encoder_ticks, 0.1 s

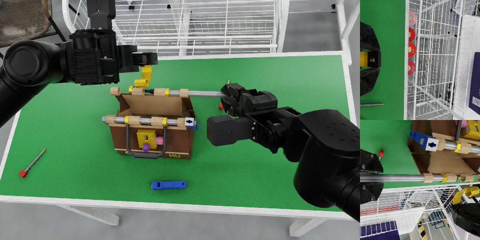R joints -60 -68 82 -118 -10 22 18, 540 -152 200, 61 50 -61, 71 -1 71, 14. L joints -67 27 -63 -84 125 38 70, 614 46 241, 56 -13 -82, -3 -99 14, 27. Camera 157 -198 915, 40 19 -90, 10 -98 -16
1360,1275,2977,704,1935,2294,2252,14,1285,2360,1335,1095,3470,2479,2848,27

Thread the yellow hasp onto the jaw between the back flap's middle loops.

1360,1275,2977,704,1935,2294,2252,0,1286,2351,1334,1100,3468,2473,2849,0
